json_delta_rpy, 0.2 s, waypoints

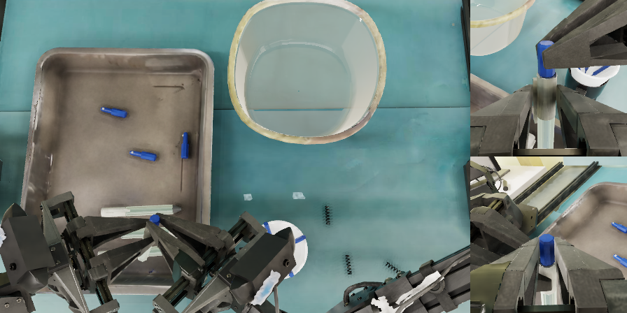R -78 86 212, 64 76 -14, 68 -64 -36, 10. L -84 105 181, 41 -85 -34, -88 -47 10, 17. Camera -157 -4 812, 26 0 -97, 1 -100 0

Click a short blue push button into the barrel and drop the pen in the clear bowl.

{"right": {"position": {"x": -0.6, "y": -0.6, "z": -0.1}, "grip": 0.00}, "left": {"position": {"x": -0.7, "y": 0.3, "z": 0.4}, "rotation": {"roll": -0.1, "pitch": -0.2, "yaw": -0.3}, "grip": 0.00}}
